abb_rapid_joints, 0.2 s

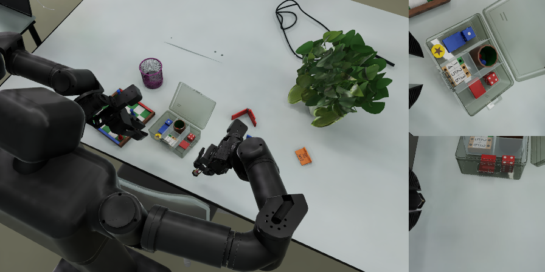R joints 80 -100 -65 -115 -150 47 -36, 332 -241 100, 5 41 -91, -5 -91 -41, 21. L joints -82 44 -93 -129 123 37 59, 351 -4 127, 37 -36 -86, -68 -73 2, 30. Camera -166 -492 1236, 46 23 -86, 44 -90 0
T_ROB_R: MoveAbsJ [79.7,-99.8,-65.3,-114.9,-150.2,47.1,-35.9], vmax, fine, tool0;
T_ROB_R: g_MoveTo 21.3;
T_ROB_L: MoveAbsJ [-81.7,43.6,-92.6,-129.4,123.5,36.8,58.9], vmax, fine, tool0;
T_ROB_L: g_MoveTo 29.6;

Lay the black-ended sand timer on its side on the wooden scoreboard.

T_ROB_R: MoveAbsJ [80.5,-105.7,-65.5,-110.8,-153.7,48.8,-32.2], vmax, fine, tool0;
T_ROB_R: g_MoveTo 10.3;
T_ROB_L: MoveAbsJ [-80.1,42.0,-92.9,-130.9,120.4,35.1,58.9], vmax, fine, tool0;
T_ROB_L: g_MoveTo 29.4;
